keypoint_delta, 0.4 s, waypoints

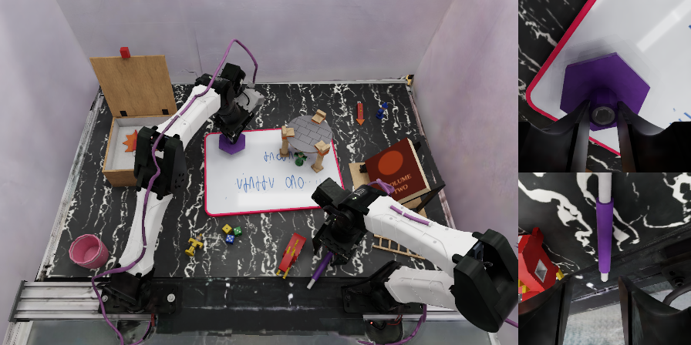R 179 867 268, -4 100 1, 80 3 -60, 45. L -76 863 639, 23 95 23, 71 0 -70, 26. Camera 930, 1 86 51, 100 -1 0

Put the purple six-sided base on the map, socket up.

R502502498509503496503499502 L500496500481498521518498484
